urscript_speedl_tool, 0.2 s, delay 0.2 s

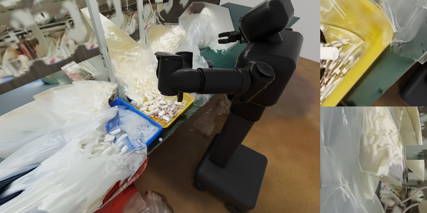R 428 547 1239, -93 27 25, 26 0 96, 94. L 119 705 743, 0 100 -1, 0 0 -100, 31. Camera 765, 0 72 69, 100 0 0

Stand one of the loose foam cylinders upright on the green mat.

speedl(in_tool([0.000, 0.000, 0.000, 0.00, 0.00, 0.00]), a=5) # right
rq_move(0) # right
speedl(in_tool([-0.001, -0.003, 0.020, 0.00, 0.00, 0.00]), a=5) # left
rq_move(171) # left
